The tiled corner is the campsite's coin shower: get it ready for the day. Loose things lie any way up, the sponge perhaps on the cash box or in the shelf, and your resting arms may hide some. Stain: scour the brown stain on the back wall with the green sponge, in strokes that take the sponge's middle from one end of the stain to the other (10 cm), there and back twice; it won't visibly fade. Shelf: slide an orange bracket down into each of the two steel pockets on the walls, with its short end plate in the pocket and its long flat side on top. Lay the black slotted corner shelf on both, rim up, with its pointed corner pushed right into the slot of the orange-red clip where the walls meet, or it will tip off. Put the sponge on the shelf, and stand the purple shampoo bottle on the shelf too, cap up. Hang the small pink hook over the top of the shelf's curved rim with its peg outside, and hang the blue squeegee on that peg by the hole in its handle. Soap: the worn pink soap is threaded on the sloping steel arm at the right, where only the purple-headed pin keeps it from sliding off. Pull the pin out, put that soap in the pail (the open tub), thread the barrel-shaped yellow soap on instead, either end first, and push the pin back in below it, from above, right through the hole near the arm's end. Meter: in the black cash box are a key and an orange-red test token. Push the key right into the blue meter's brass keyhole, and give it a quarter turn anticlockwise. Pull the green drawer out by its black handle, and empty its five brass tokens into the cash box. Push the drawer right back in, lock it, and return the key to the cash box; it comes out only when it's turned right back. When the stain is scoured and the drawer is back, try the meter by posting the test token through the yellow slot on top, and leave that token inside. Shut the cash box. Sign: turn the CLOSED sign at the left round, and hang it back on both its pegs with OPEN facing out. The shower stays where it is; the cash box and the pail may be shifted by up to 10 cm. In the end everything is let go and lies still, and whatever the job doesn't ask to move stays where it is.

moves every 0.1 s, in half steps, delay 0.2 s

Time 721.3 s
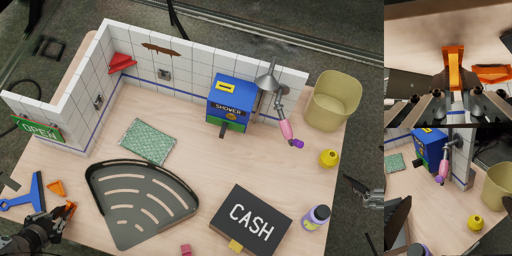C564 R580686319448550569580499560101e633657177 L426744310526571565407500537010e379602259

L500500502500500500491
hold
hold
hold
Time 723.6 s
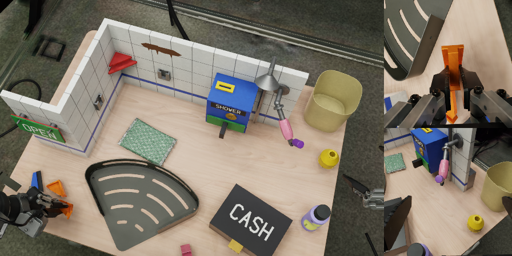C564 R580686319448550569580499560101e633657177 L426735306548585521463541417010e379592249

L490504499465460472491
L488504497465458472491
L489506495465458472491
L489510491463460472491
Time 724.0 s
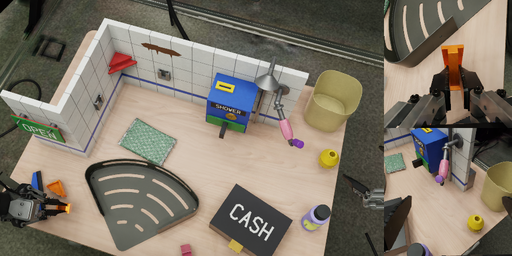C564 R580686319448550569580499560101e633657177 L426734307562577516500521402010e379597254

L491536493474474483491
L489564493487488491491
L497544494493496495491
L493518493
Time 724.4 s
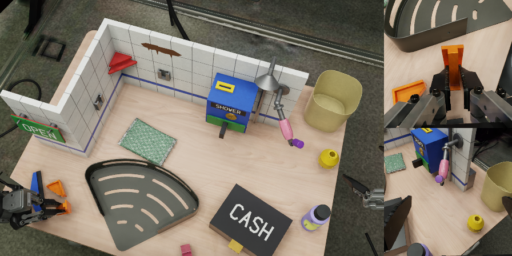C564 R580686319448550569580499560101e633657177 L425740306570570516522501402010e379603259

L492502501
hold
hold
hold
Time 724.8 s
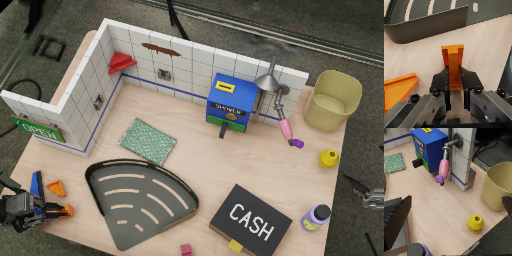C564 R580686319448550569580499560101e633657177 L425743306570570515522499402010e379607261

hold
L500502498
L502504498
L502506500
L500506500
L500506498
L500506498
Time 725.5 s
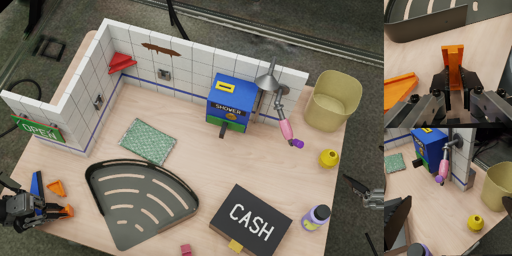C564 R580686319448550569580499560101e633657177 L425743306570570515522499402010e379608261

L500506498
L498506500
L498506500
L500506498
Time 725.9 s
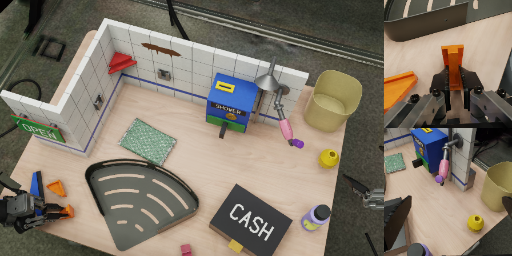C564 R580686319448550569580499560101e633657177 L425744305570570515522499402010e379608262

L500506498
L500506498
L500506498
L500500500
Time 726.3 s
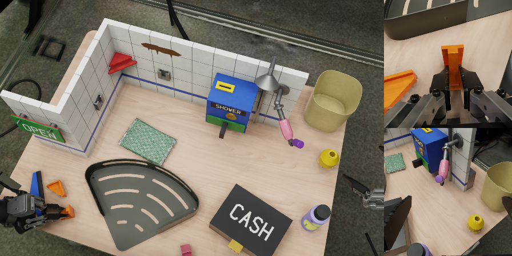C564 R580686319448550569580499560101e633657177 L425745305570570515522499402010e379609262

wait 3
L500502500500500500526
L500502500500500500526
L500500500500500500521
L500500500500500500506
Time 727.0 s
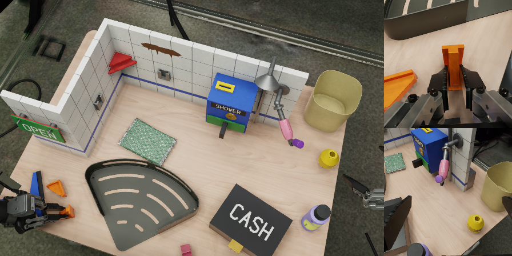C564 R580686319448550569580499560101e633657177 L425745306570570515522499402029e379609262

hold
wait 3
L494466497500500500509
L489434491500500500509
L514404498500500500507
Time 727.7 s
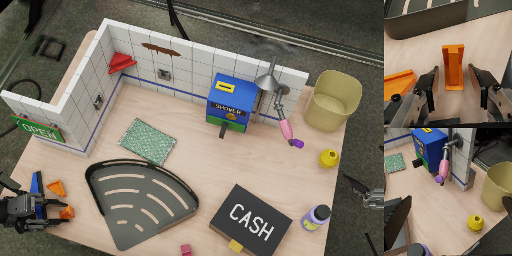C564 R580686319448550569580499560101e633657177 L425744305570570515522499402035e379607261

L553392502
L575382505500500498500
L575384501
L573384502498502498500
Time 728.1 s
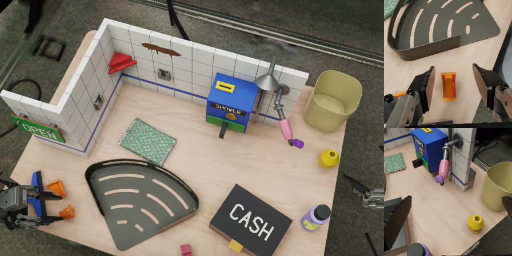C564 R580686319448550569580499560101e633657177 L428726304568572514522498403043e379593252

L570384500498502500500
L569384504497502508500
L569386502496502517500
L563396507494504533500
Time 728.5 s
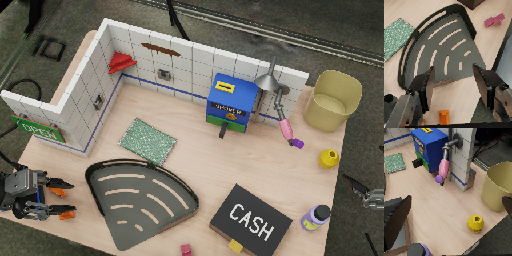C564 R580686319448550569580499560101e633657177 L440703304567574512523495403043e383578240

L555410506489504548500
L539442510488504556500e530452519
L523474509489504558500e524462566
L507508507489506560500
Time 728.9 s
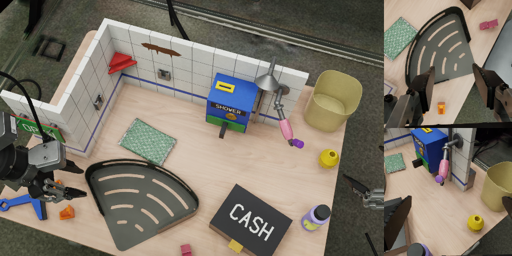C564 R580686319448550569580499560101e633657177 L449684306538593505527494404043e390565236

L499528506489508558500
L486564504488508556500e627416689
L470594501486506556500e697410721
L456618489484508550500e678476713
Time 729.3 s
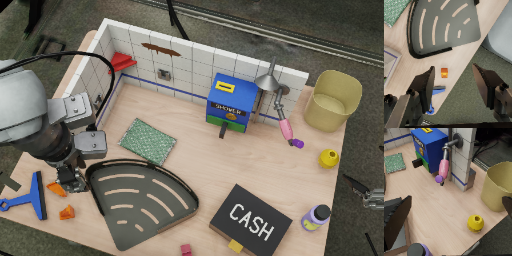C564 R580686319448550569580499560101e633657177 L448688308501600499528498404043e398559255

L456626487487510540500
L456624487490506531500
L458622489491506527500e596596634
L457620491493506527500e602608619
